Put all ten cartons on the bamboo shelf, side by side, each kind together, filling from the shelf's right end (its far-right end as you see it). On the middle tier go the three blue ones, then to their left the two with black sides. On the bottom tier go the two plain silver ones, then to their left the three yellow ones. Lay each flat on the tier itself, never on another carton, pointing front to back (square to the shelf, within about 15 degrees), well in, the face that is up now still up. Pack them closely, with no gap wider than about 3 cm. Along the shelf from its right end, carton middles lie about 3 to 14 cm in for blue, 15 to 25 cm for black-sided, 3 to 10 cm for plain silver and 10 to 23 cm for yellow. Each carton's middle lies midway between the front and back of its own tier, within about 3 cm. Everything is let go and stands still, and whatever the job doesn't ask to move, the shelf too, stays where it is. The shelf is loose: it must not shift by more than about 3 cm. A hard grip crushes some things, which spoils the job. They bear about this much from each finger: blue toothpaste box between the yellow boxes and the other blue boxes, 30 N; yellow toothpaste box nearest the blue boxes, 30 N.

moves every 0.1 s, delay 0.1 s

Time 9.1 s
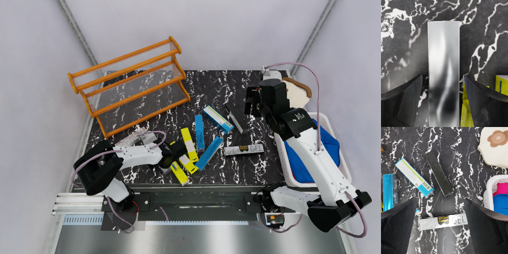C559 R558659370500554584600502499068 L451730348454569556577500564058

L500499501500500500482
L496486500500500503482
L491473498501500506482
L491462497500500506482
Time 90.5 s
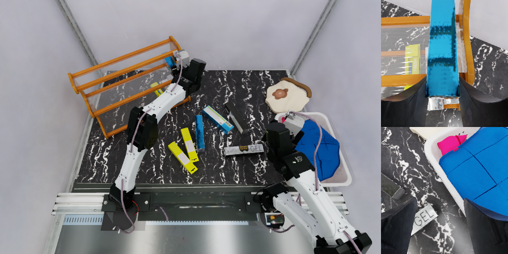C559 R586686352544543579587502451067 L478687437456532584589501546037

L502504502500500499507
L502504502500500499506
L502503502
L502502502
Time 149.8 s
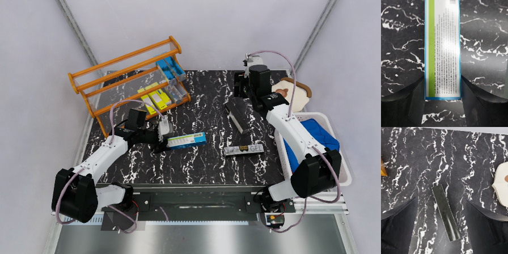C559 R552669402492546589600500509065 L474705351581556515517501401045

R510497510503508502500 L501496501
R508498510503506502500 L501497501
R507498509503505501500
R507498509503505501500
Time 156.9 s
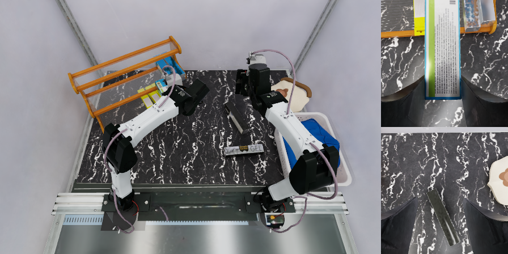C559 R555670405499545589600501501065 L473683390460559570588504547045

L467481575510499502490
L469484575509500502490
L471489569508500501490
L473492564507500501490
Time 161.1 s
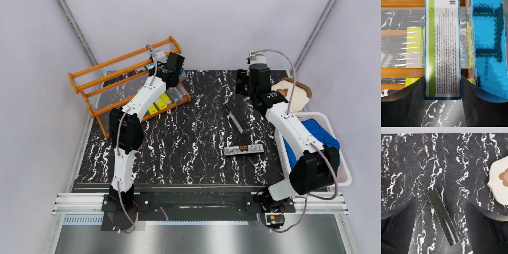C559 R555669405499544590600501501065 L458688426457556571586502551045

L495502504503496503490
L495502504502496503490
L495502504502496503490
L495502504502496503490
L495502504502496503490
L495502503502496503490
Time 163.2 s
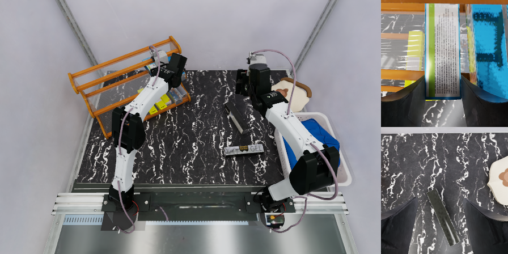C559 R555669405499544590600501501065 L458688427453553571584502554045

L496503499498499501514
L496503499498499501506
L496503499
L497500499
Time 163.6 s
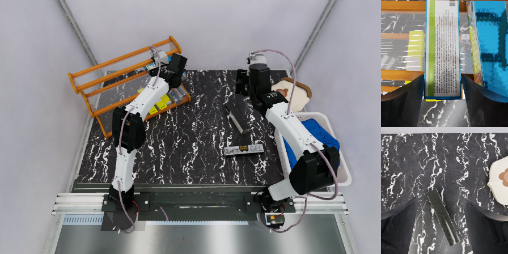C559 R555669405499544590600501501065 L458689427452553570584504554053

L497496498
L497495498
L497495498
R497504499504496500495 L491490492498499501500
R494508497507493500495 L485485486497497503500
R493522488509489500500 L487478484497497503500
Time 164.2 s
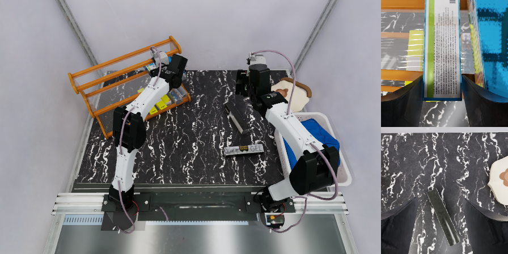C559 R554672404498545589600501502062 L458690427452553570584505554051

R492526482512486501500 L489471483498497503500
R493532476514480501500 L496459480501497502500
R495535474514475501500 L502450477505497501500
R504535476514472500500 L508457475505502501500
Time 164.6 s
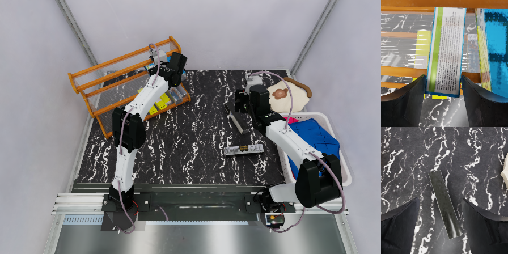C559 R554689394486545588599501515061 L456685425449552568582507557051

R509534478514469499500 L512466474506506500500
R511533484512473499500 L504477474505513498500
R510533488510477499500 L496482478506518496500
R504525494507484500500 L490487479507525496500
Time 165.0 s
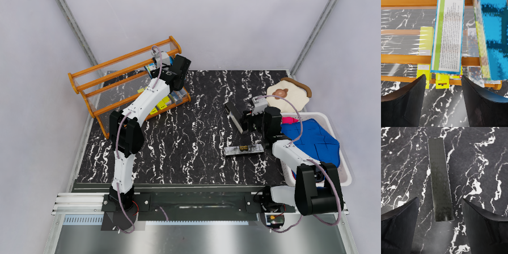C559 R561707385468543585594502534061 L458683417451551571585508553051

R501523498504490500500 L488490482508530495500
R499507504504495500500 L487495479508535495500
R499495509505498500500 L490497477509540495500
R500490510505499500500 L492500472510544496506
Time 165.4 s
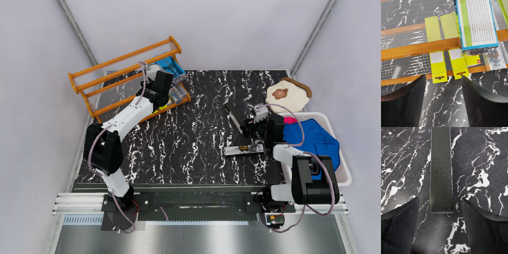C559 R562716382461543582591503542061 L450689406468552579594508534051

R500492509504500500500 L493501468511548496506
R500493508503500500500 L494502466511549497514
R500493507 L496503465511550497510
R500494507 L497504465511548497509
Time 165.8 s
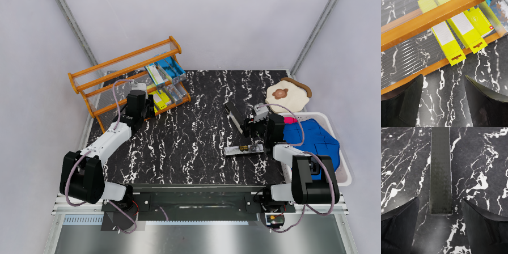C559 R562715383461541582591503542061 L439697393496553585600504502061

R500494507 L499507464510547497500
R500494507 L501507467508541497500
R500494507 L503506470507536497500
R500494507 L507502477506528497500
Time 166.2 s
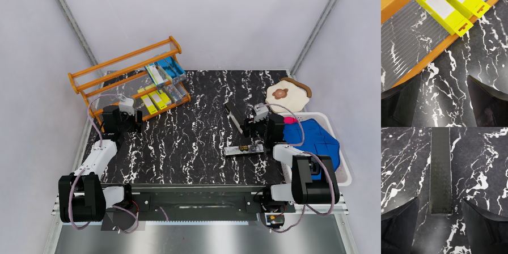C559 R562715383461541582591503542061 L430705382522551583597501474067

R500494507 L507501481504521497500
R500494506 L513489492506518497500
R500494505 L517479500508516497500
R500496503 L518478502508514497500
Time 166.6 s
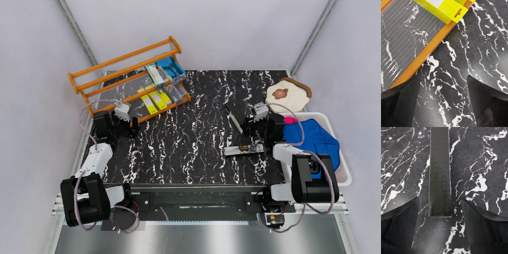C559 R562714384461541583591502542061 L428707378533550580593500462067

R500496503 L515479502507512497500
R500496503 L513480502507510498500
R500496503 L512481502507509498500
R500497503 L511482502506508498500
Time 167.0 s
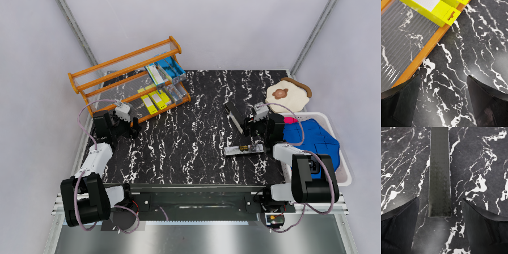C559 R562714384461540583591502542061 L430707378537549579591499458067

R500497503 L510482502506508498500
R501497503 L510482502506508498500
R500498502 L510482502506508498500
R500498502 L510482502506508498500
L510482502506508498500
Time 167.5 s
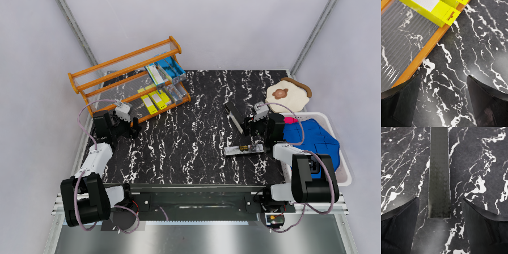C559 R562714384461540583591502542061 L430706378537548579591499458067

L509483502506507498500
L507487501505506499500
L505492500503504499500
L503495500502503499500
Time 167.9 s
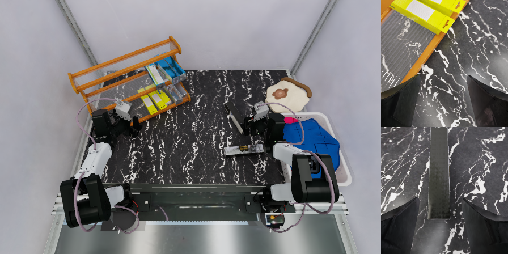C559 R562713384461540583591502542061 L432703379541545579589500454067

L503496500
L502496500
L502496500
L502496500
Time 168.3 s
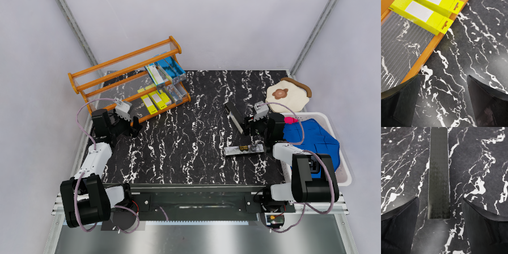C559 R562713385461540583591502542061 L432703379542544579588500453067

L502496500
L502496500
L501497500
L501498500
hold
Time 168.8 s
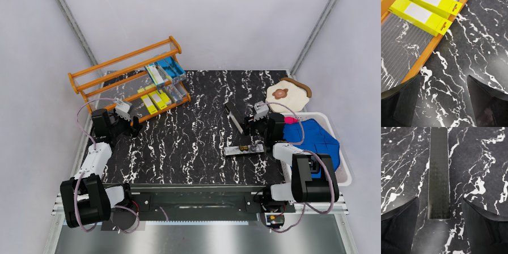C559 R562713385461540583591502542061 L432702379543544579588500452067

hold
hold
R501506501502501500500
R501512502504502499500
R501523501503502500500
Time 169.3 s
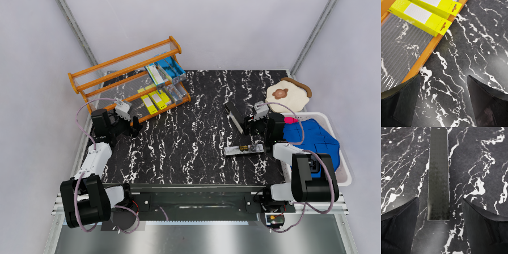C559 R562713385461539584591501542061 L432702379544544579588499452067

R501532496
R501532494
R500526495501501500500
R500518496
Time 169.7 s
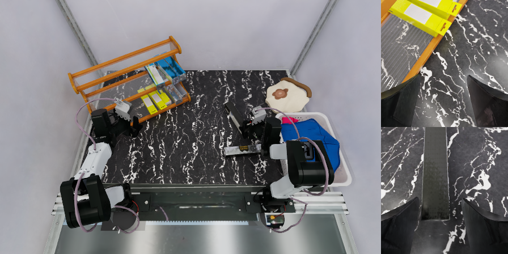C559 R562723385462540584591501541061 L432702379544543579588500452067

R500514496501501500500
R500514494
R500515492498501500500
R500513492
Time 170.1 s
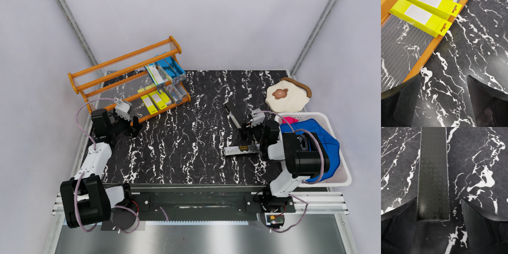C559 R563727386462539584591500541061 L432702379544543579588500452067

R500510491
R500505494498500500491
R500503496499500500491
R500503496498500500482
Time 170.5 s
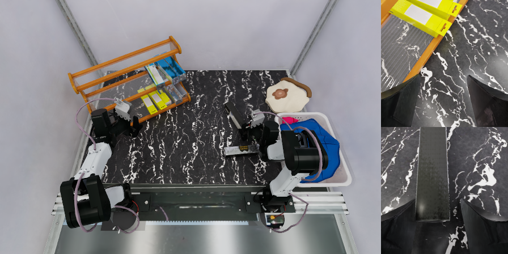C559 R563728386462539584591501541055 L432702379544543579588500452067

R499503496498500500482
R499490498500500500482
R499476500501500500482
R498468499501502500482
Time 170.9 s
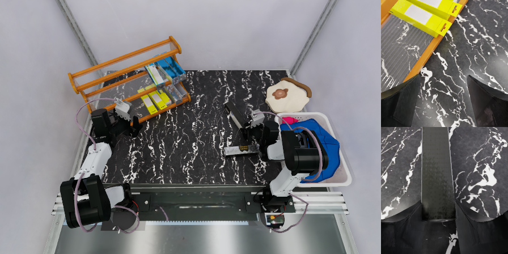C559 R562728385462539584591501541038 L432702379544543579588500452067

R497461500502503500491
R484458499503506501491
R470459496502507502491
R449461492501507503490
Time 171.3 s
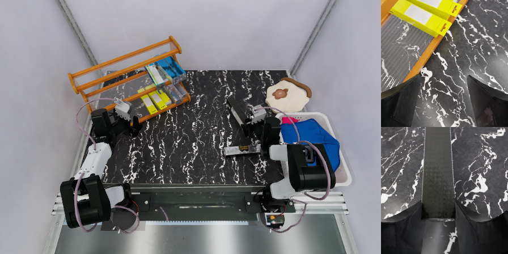C559 R560718385464538585592499539037 L432702379544543579588500452067

R438461491501508504490
R433463490500508503490
R432466489499509503490
R435463489500509502490
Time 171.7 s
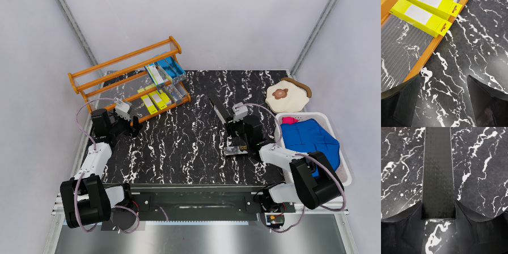C559 R536709381460538584591501543037 L432702379544543579588500452067

R436461490500508502490
R437462491500508501490
R438464490499507501490
R438464488499506500490
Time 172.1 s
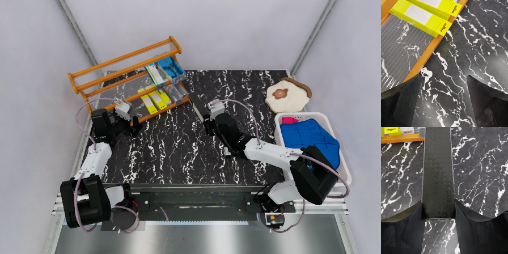C559 R511697377459537583590501544037 L432702379544543579588500452067

R439464487499506500490
R440462486500505500490
R441461485500505500490
R449465488500504500490
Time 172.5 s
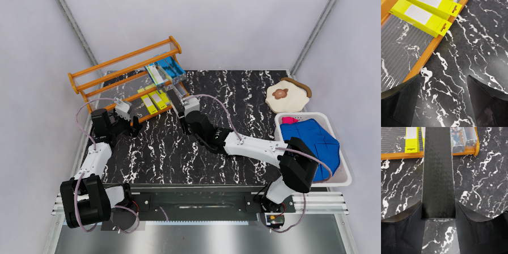C559 R486686372456538582589502546037 L432702379544543579588500452067

R455467491501504501490
R471478499501504501490
R481486505502504501490
R494500505500503499490
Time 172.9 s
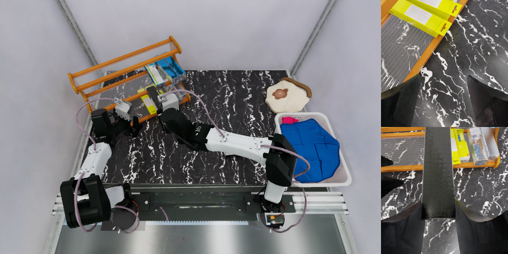C559 R469677369454537581588503548037 L432702379544543579588500452067

R501509502499502497490
R504506500499502498490
R504500500
R503497500
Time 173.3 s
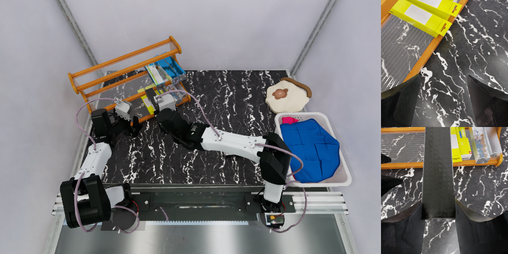C559 R468680370456540580588501548037 L432702379544543579588500452067

R502496500
R502496500
R502496500
R502496500
R502496500
R503496500
R503496501
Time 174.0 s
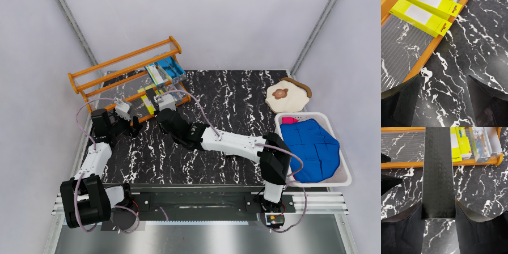C559 R468681370456540580588501548037 L432702379544543579588500452067

R503496501
R503496501
R503496501
R495490513502499501490
R488485526504497503490
R479485544504496503490
R474489557504495502490
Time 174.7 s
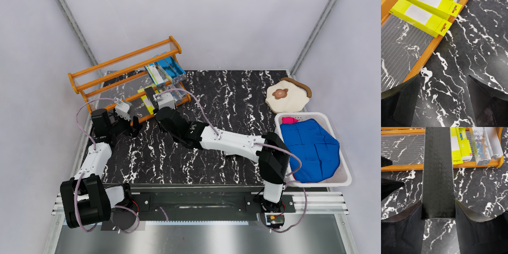C559 R466679373455539581588502548037 L432702379544543579588500452067

R473495563504495500490
R473500561503494499490
R474500555502493498490
R475499551502493498490
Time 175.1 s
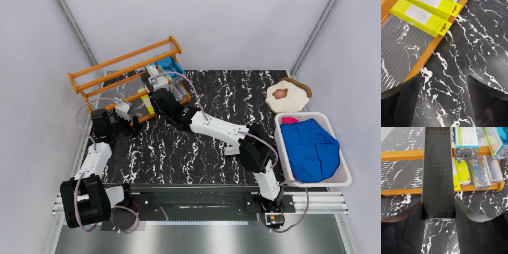C559 R459679393455536582588503547037 L432702379544543579588500452067

R479499545501493498490
R482502540501494498490
R487505531500495498490
R490507524499495497490
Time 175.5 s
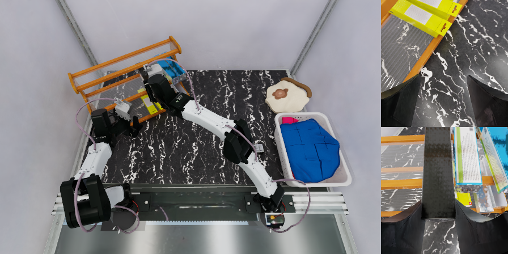C559 R453679409453534581587503549037 L432702379544543579588500452067

R495506518500495498490
R498503515501494499490
R506500513502494499490
R509495515503494501490
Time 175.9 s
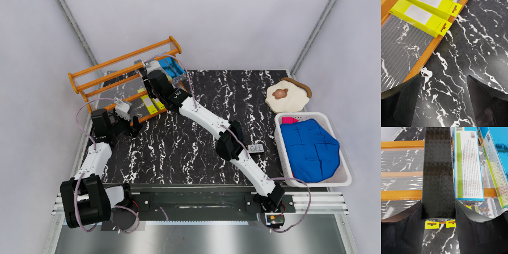C559 R451681414451535580586503551037 L432702379544543579588500452067

R510498514503495501490
R512498512503496501490
R509488507504497502490
R507482503504497502490
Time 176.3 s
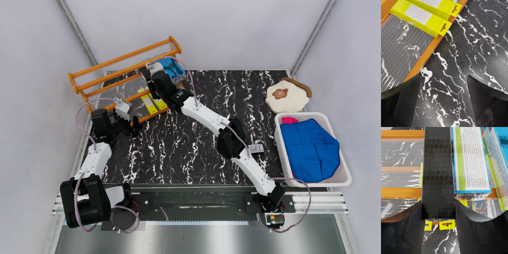C559 R453688418450537578585503553037 L432702379544543579588500452067

R508495501501498498490
R509507499498498495490
R508505498498498496490
R506503497498499497490
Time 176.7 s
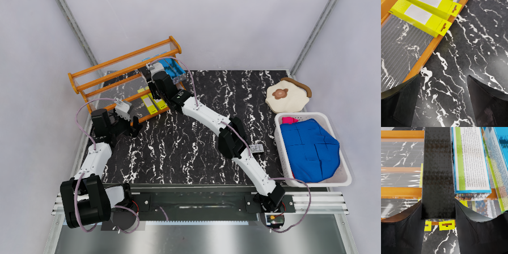C559 R453688418449536578585503553037 L432702379544543579588500452067

R506504497498499497490
R506503497498499497490
R506504497498499497490
R506504497498499497490
R506503497498499497490
R506504497498499497490
R506503497498499497490
R506504497498499497490
R506503497498499497490
R506504497498499497490
R506504497498499497490
R506503497498499497490
R506504497498499497490
R506503498498499497514
R506504497498499497506
R506503497498499497505
R506503497498499497500
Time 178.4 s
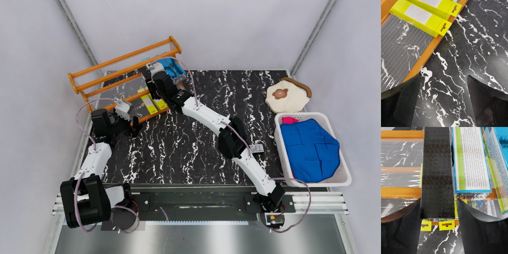C559 R453688418449536578585503553045 L432702379544543579588500452067

R506502498498499497500
R506502498498499497500
R506502498498499497500
R504493499500499498500
R501484500501500499500
R502475495
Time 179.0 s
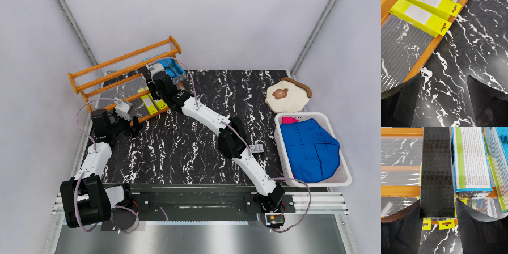C559 R453688417450537578585502553044 L432702379544543579588500452067

R502471491
R507483481500500499500
R512483473500500499500
R528476470500499500500 L510500498501501500500
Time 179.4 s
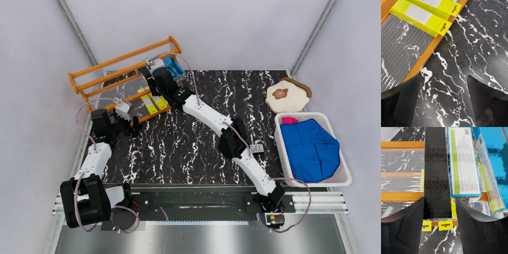C559 R455683417451536579585502552044 L432702379544543579588500452067

R539461473503497503500 L521502496502503500500
R558458482503496503500 L544502492503508499500
R571462488502496502500 L560500491504511499500
R584473494499497500515 L572501490504514498500
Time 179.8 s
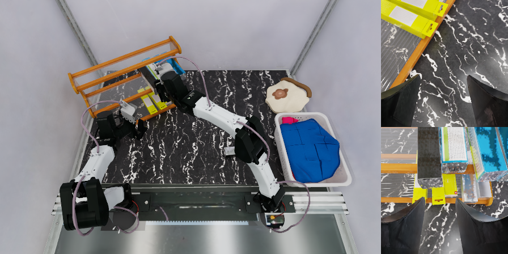C559 R468679407451540578585501553044 L441704376550543575583500445067

R589484493497497497515 L576502490504514497500
R577491489496496496521 L578500490505515497500
R565495486495495496510 L579499492505514496500
R545499487496495497507 L582494493506515495500
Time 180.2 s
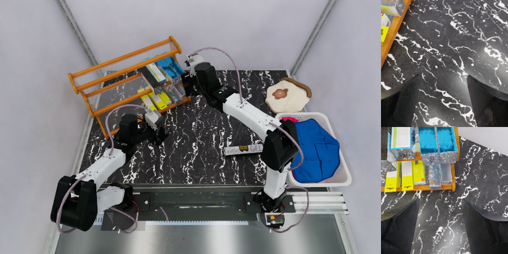C559 R497671408455541580588502548064 L468705369568540562567501426067

R533504488496495497500 L585489495506515494500
R517506489497495497500 L587487495506516494500
R506506489497495497500 L590484496507516493500
R500506490498495497500 L591485492506518493500
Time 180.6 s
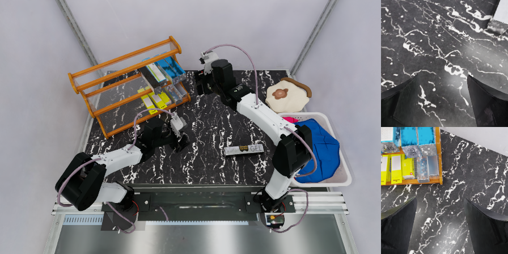C559 R508668407456542579588502548067 L494709362581539544548500412067

R499505491498496498500 L591490486504519493500
R499505491498496498500 L590489485503520493500
R499505491498496498500 L590487483503521493500
R499505491498496498500 L581489485503519493500
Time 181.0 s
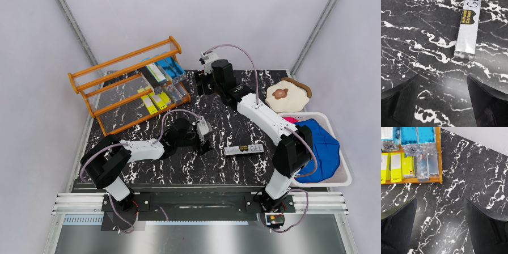C559 R508669407456542579588502548067 L522710356590536525527500404067

R499504491498496498500 L572492487504517493500
R499504491499496498500 L549502492503512495500
R499504492499496498500 L531510496502507497500
R499504492499496499500 L513511500501503499500
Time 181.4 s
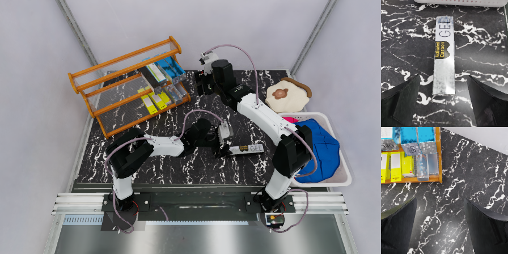C559 R508669407456543579588502548067 L541711351594533509510500400067

R499503492499496499500 L504507503500500499500
R499503492499496499500 L504500503
R498502492499496499500 L504498503
R498502492499496499500 L503499503
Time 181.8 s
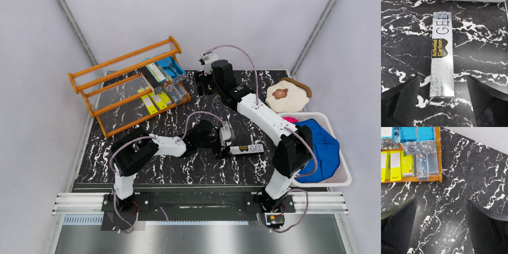C559 R508669406456543579588502548067 L542714351594533508509499400067

R498502492499496499500 L503500502
R498502492499496499500 L503500502
R498502492499496499500 L503501502
R499502493499497499500 L503501502
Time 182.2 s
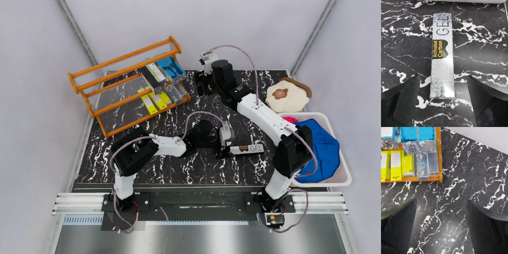C559 R508669406455543578587502549067 L542713351594533508509500400067

R500503495 L503501502
R500503497 L503501502
R500504499 L503501502
R500504499 L502501502
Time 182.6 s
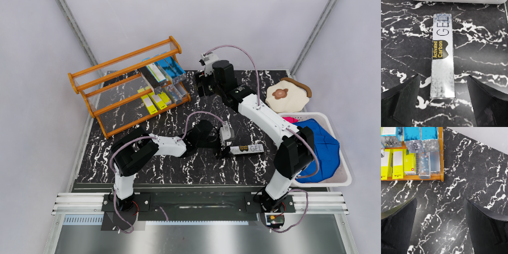C559 R508669405454543578586502550067 L542713351594532508509500400067

R500504499 L502501502
R500504499 L502500502
R500504499 L502498502
R500503499 L501498501
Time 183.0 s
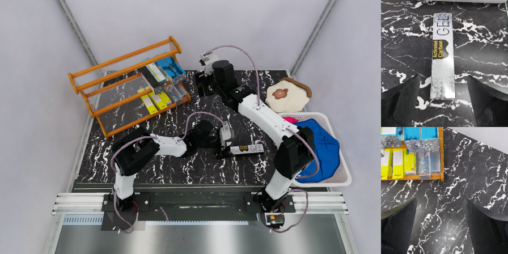C559 R508669405454543577586502551067 L543714351594532508509500400067

R500503499 L501498501
R500503499 L501498501
R500503500 L501498501
R500503500 L501498501
R500503500 L501498501
R500502500 L501498501
R500503500 L501498501
R500503500 L502508501501499499500
R500502500 L504518501502499498500
R500502500 L503530501
R500502500 L500539499
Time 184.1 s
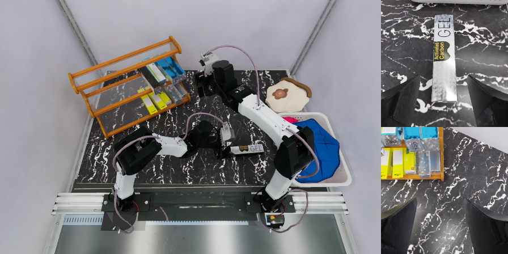C559 R508669405454544577586501551067 L544716352595531509509501400067

R500502500 L498536498500499501500
R500502500 L499528499
R500502500 L499519499500499500500
R499502500 L499516499
